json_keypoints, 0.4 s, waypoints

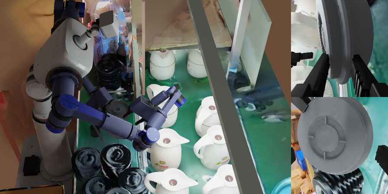R 298 -139 157, -71 0 -71, 71 0 -71, 81. L 187 -87 128, 54 -72 -43, -58 5 -81, 20. Camera 271 -1568 1774, 5 70 -71, 100 -7 0
{"right": {"points": [383.1, -138.3, 241.8, 262.6, -138.5, 192.4, 334.2, -138.6, 121.1]}, "left": {"points": [122.9, 0.3, 179.6, 175.8, -85.5, 111.5, 199.1, -87.6, 143.9]}}

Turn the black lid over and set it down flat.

{"right": {"points": [381.2, -138.7, 239.3, 260.3, -139.4, 190.6, 332.3, -139.7, 118.4]}, "left": {"points": [118.3, 5.4, 181.8, 174.8, -86.6, 128.6, 191.0, -80.3, 138.5]}}
